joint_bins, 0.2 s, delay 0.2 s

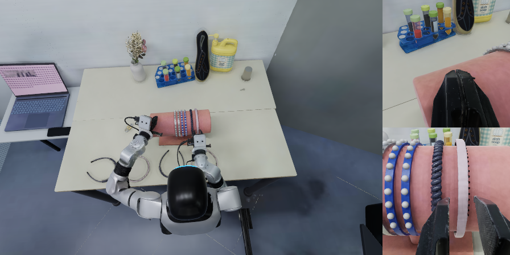R joints -22 0 23 -51 27 67 -52, 321 -60 178, 99 0 -16, 0 -100 0, 19. L joints -40 57 -8 -19 -74 44 14, 395 130 212, 88 -40 -24, -41 -91 0, 0. Camera -100 -10 1057, 45 -2 -89, -8 -100 -2

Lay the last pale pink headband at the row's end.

127 121 129 131 139 122 119 47 128 128 129 127 128 128 129 0
